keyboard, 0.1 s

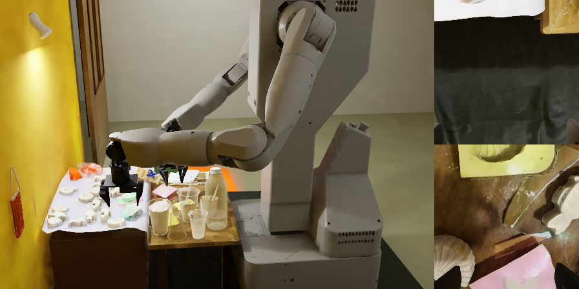R -179 859 1896, 7 98 -16, -87 -2 -49, 67. L -307 738 1464, -1 98 17, 100 0 6, 89. Base. Camera 940, 0 34 94, 100 0 0

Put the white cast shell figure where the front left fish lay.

R> d6 r2 w4 i1 q7 j1 z2
